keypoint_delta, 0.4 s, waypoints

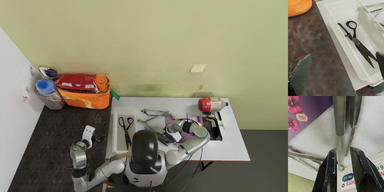R 158 1014 375, -22 96 17, -65 -2 -76, 16. L -260 869 312, 33 60 73, 93 -5 -37, 82. Camera 1124, 1 83 56, 100 -1 0

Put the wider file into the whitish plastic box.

R491543507503500509491499489 L500500500
